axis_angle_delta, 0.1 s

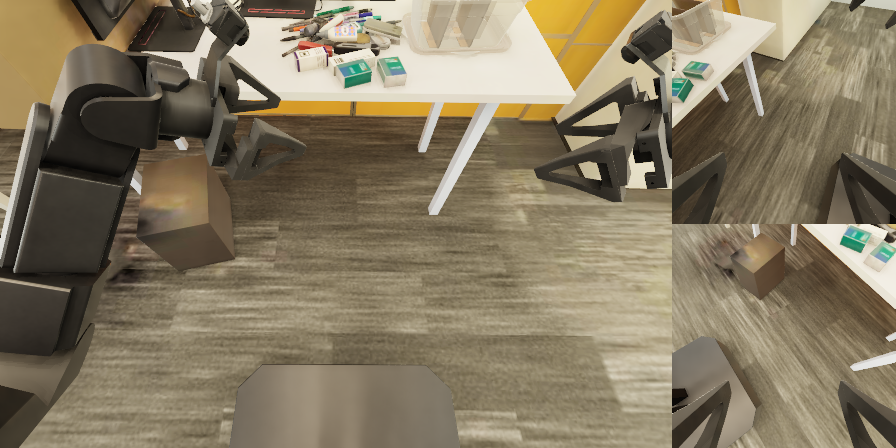R 476 -239 200, 41 57 -71, 81 -58 0, 84. L 509 92 206, 36 -78 -50, -91 -42 -1, 89. Base. Camera 219 26 461, 50 0 -87, 0 -100 0

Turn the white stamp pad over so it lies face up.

right position: 0.0 0.0 0.0; rotation: 0.17 0.41 -0.90 0.1; gripper: 8.6
left rotation: -0.42 -0.82 -0.39 0.1; gripper: 8.9
base: 1.0 0.0 0.2
